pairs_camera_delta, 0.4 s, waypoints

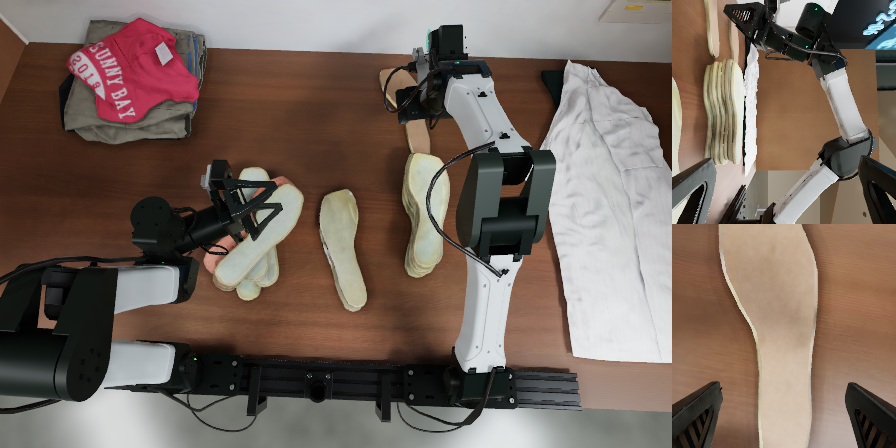R 182 -249 869, -7 -9 99, 99 -13 6, 81. L -108 -42 677, 91 -38 14, 0 -34 -94, 94. Camera 810, 0 -31 -95

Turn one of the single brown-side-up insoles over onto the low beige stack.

R: position x=-1 y=-1 z=+6 rotation rx=-0.4 ry=+0.8 rz=+0.1 grip=-1 | L: position x=+0 y=-2 z=-1 rotation rx=+0.1 ry=+0.6 rz=+1.1
